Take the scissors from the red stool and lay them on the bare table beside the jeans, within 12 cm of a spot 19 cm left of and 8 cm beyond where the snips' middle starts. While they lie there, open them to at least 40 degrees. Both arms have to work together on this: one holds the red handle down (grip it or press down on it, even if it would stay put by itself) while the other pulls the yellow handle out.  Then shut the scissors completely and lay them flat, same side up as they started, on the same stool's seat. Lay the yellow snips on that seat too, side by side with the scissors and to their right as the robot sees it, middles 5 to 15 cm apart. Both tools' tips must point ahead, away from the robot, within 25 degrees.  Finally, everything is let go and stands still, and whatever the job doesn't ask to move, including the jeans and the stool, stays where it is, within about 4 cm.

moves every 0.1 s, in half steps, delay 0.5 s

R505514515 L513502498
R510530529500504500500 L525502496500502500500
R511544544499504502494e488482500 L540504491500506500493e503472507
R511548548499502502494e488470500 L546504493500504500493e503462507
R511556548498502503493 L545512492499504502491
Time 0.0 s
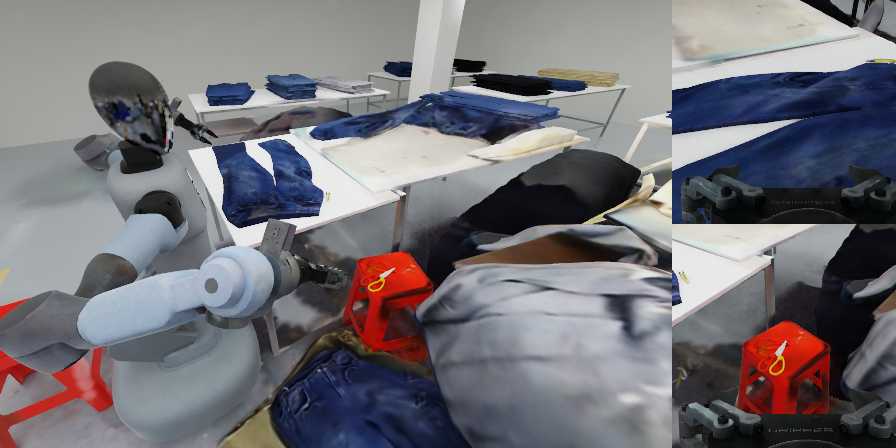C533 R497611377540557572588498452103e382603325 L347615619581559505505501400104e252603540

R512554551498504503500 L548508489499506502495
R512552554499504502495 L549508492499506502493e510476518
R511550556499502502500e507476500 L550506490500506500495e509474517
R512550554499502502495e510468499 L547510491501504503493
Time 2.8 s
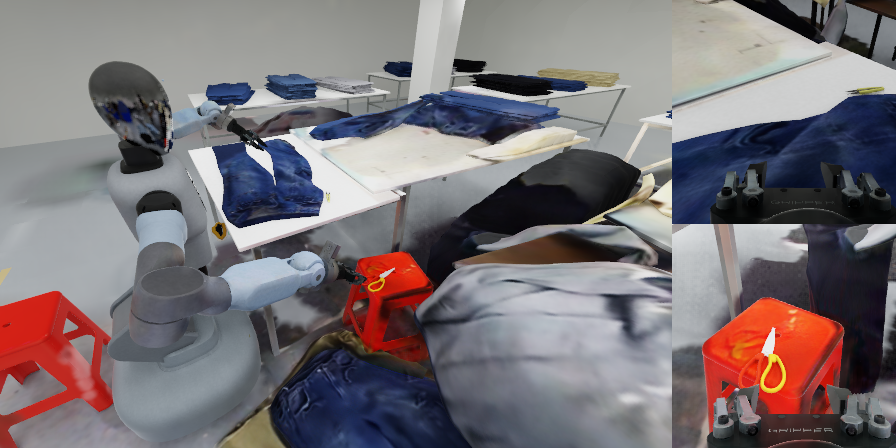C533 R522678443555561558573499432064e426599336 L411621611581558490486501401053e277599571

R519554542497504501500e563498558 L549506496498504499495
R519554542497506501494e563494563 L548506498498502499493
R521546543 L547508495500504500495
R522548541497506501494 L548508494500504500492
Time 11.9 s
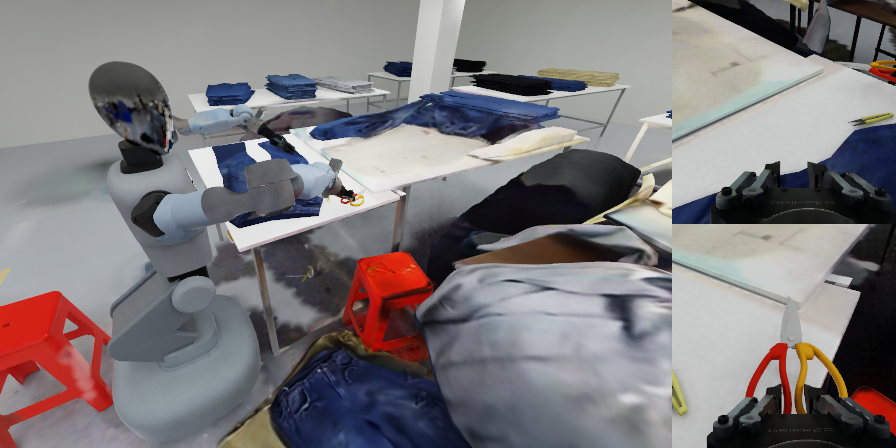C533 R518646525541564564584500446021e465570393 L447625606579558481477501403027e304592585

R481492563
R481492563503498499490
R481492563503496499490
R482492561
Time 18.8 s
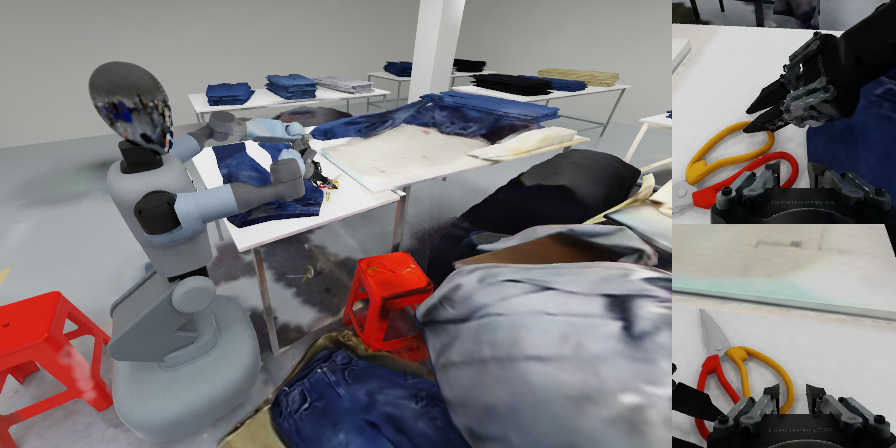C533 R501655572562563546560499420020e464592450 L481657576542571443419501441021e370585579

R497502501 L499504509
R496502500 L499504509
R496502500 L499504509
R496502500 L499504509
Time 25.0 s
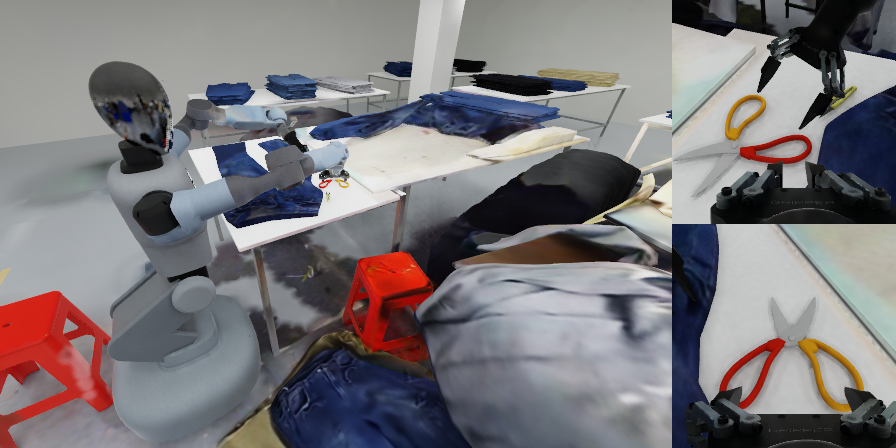C533 R498651579497572569600499505097e464580445 L469638593558569457440501420023e346574584

R499494502 L480468525499486497500
L482474522499488497500
L483476520498488499500
L485476521498488499500
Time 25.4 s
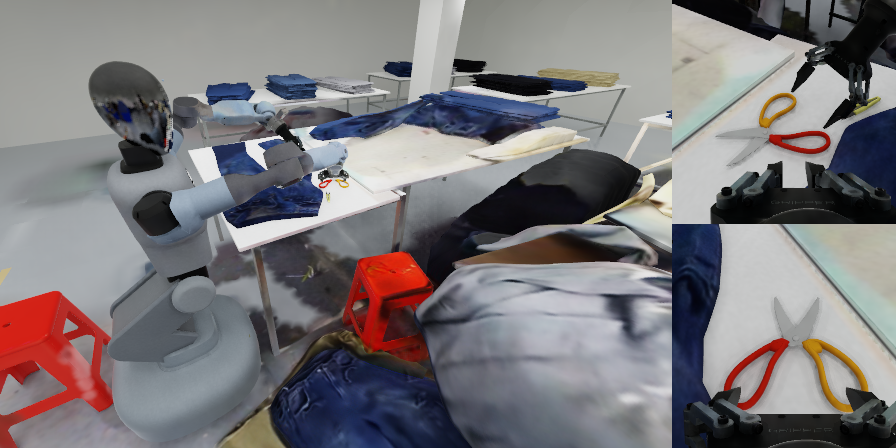C533 R497651579497572569600499506098e463578445 L461629604568567470459501409023e331572585

L489478514499492497500
L492484509499494497500
L492488509
Re494490506 L493488508498496499500
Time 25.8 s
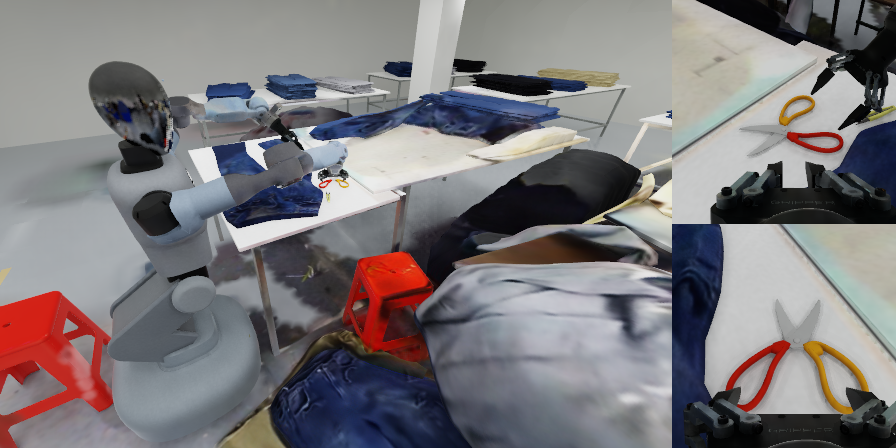C533 R497650579496572570600499506098e463578445 L458624608571566476467501406023e325572585

Re493490508 L493488512498494499500e491484492
L494488510499494497500e491480492
L493488508
L494488506500496500500
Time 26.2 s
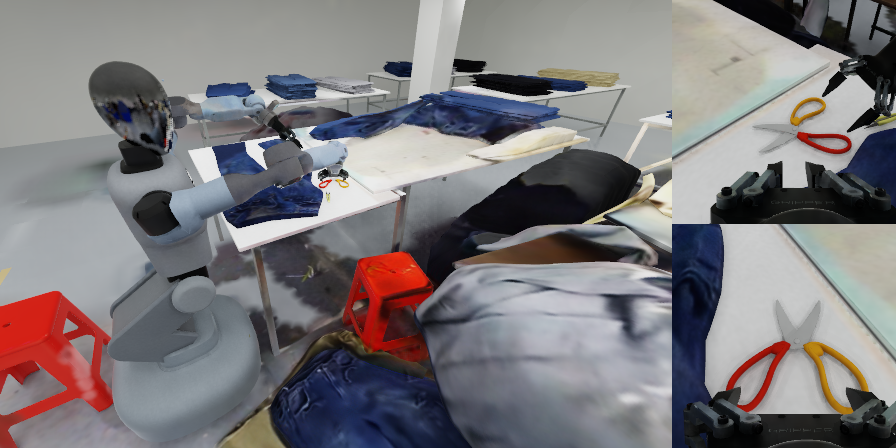C533 R497650579496572570600499506098e463578445 L456622611572566479472501404023e322572584

L497490505
L499494502
L499496502
L497496501
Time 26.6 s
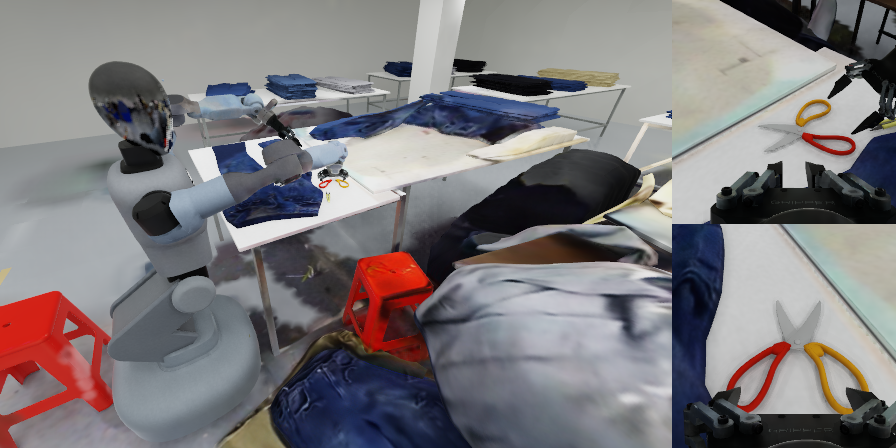C533 R497650580496572570600499506098e463577446 L455620613574565481475500403023e320570584

L497496501
L499498502
hold
hold
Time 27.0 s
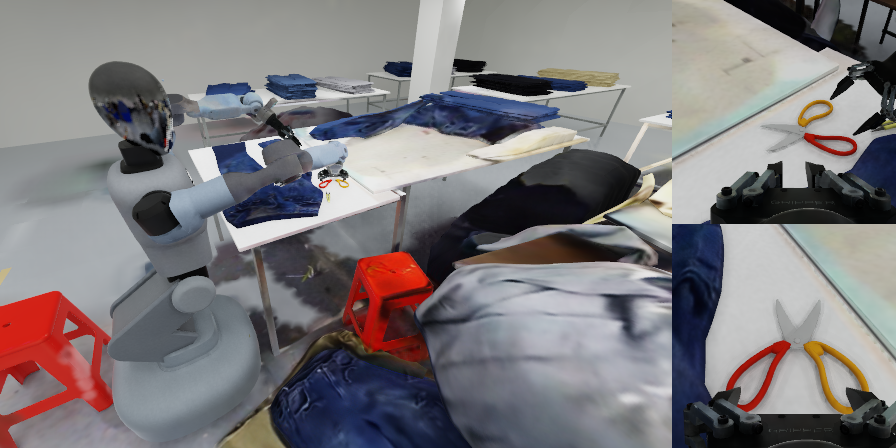C533 R497650579496572570600499506098e463577446 L455619613574565483477500403023e320569583

R501510505499502502500
R504518509499504502500
R502520508
R501516505500504500500
R502514504
R496516502
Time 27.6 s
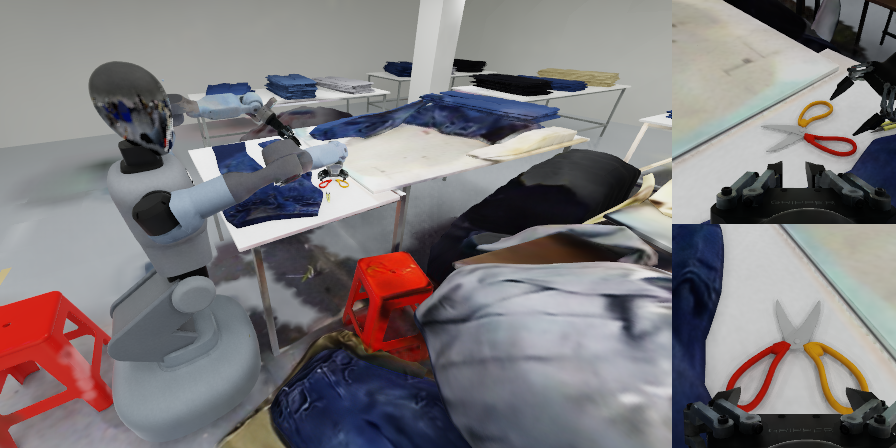C533 R497650580497572570600499506098e463577446 L454619613574565483477500403023e320569583

R498514503499502502500
R501508503
R502508501
R502512501
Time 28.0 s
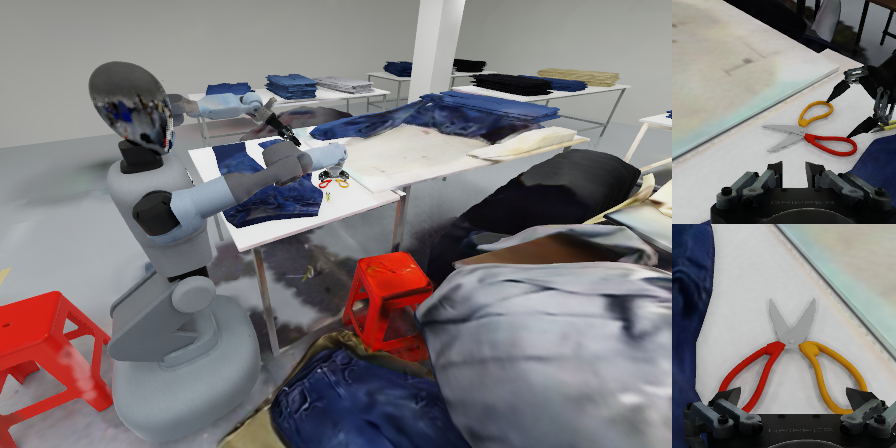C533 R498653581498572570600499503098e462579448 L454619614574565483477500403023e320569583

R499512502
R498508499500500500460
R501502498500500500460
R499504497500500500460
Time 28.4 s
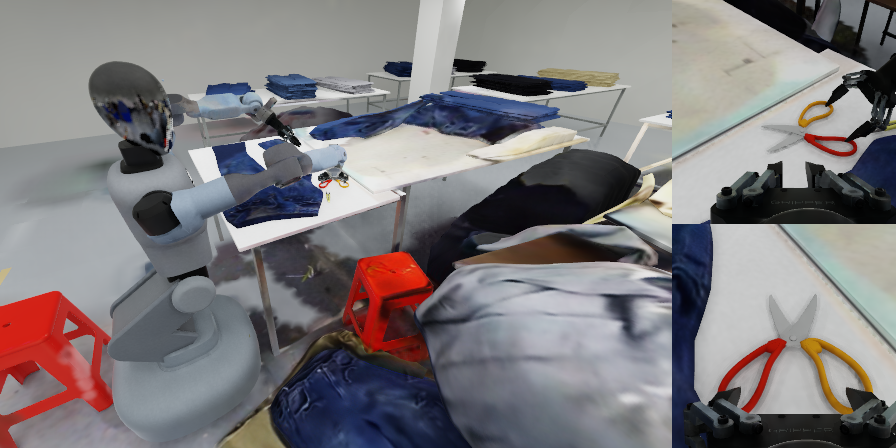C533 R498655582499572570600500502098e462580449 L454619614574565483477500403023e320569583

R501508498498502499460
R499508497497500501460
R495506497499500502460
R503502499500502500470
